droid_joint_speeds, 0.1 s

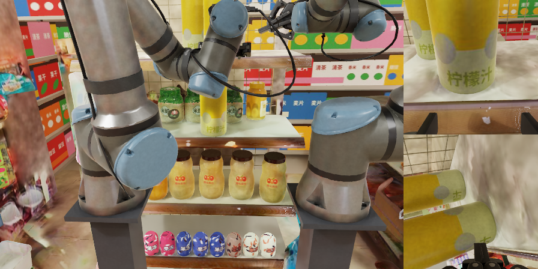R joints -87 -77 -132 -18 150 57, 404 -130 356, 31 87 -38, -29 -30 -91, 1. L joints -135 -82 -147 21 134 -18, 335 -8 287, 95 3 -32, 2 -100 -3, 88. Camera -574 -11 380, 93 8 -36, 7 -100 -2

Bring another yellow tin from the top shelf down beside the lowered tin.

[0.05, -0.09, 0.15, -0.15, -0.03, -0.08, 1.00, 0.04, 0.07, 0.03, -0.11, -0.03, 0.02, 0.00]
